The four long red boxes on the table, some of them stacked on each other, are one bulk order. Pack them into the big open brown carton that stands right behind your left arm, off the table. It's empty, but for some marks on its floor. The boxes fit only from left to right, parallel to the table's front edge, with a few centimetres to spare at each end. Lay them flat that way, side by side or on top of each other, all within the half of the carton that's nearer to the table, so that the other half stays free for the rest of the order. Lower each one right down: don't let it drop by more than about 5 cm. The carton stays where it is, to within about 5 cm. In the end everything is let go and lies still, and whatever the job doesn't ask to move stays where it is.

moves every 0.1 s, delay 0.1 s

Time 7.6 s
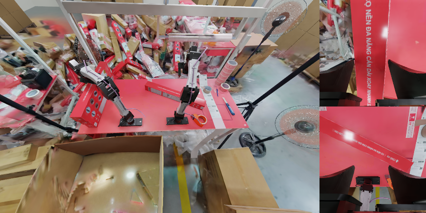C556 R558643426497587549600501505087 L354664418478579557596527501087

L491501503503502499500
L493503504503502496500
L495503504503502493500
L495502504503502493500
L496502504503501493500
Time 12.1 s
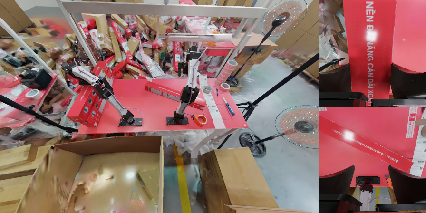C556 R558643426497587549600501505087 L353666414496582557600503502074

L498451461503500516490
L503452472504501515490
L507453472505502515490
L510459469505502514490
L512464461504502512490
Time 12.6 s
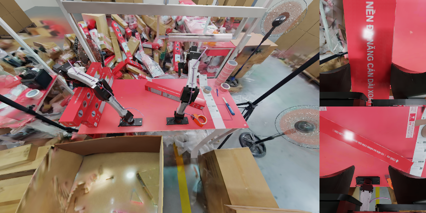C556 R558643426497587549600501505087 L349660401488582555599510506074

L512469469504502510490
L512472470504502509490
L513475470504501509490
L515476466504501508490
L514474461504499509490
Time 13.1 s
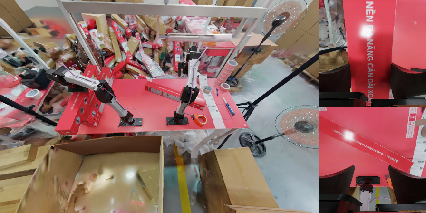C556 R558643426497587549600501505087 L350658385483582554598513512074

L514474462504498510490
L513476467504499510490
L514477468504498509490
L514478468504497509490
L513479472503497509490
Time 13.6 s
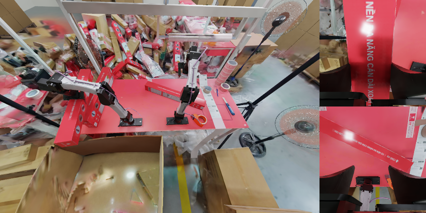C556 R558643426497587549600501505087 L351656366475582552596515522074

L514479471502496509490
L514479470502495508490
L514480473502495508490
L513480472502494508490
L514480471502493508490
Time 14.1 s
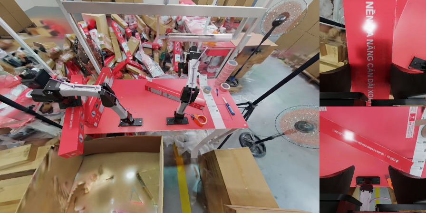C556 R558643426497587549600501505087 L353655348467582548592516536074

L513480474502494509490
L514481473501493509490
L515481473501492508490
L514481476501492508490
L515481474500491508490
